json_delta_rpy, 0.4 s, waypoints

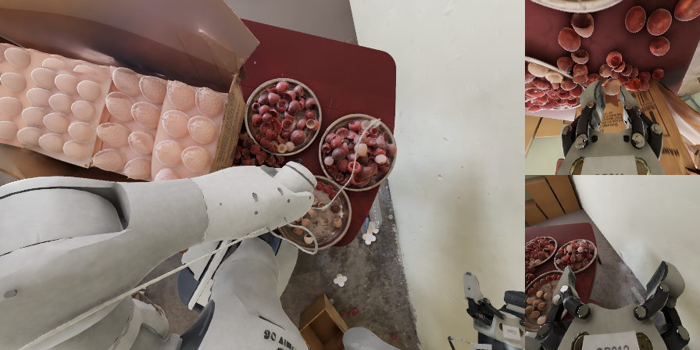R 456 -350 297, 92 25 -29, 25 -97 -2, 126. L 358 185 89, -8 20 -98, -99 11 10, 26. Camera 389 200 704, -3 -2 -100, 53 -85 0

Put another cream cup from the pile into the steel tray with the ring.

{"left": {"position": {"x": -3.9, "y": -159.1, "z": -2.8}, "rotation": {"roll": -13.3, "pitch": -4.2, "yaw": 5.3}, "grip": 0.16}}
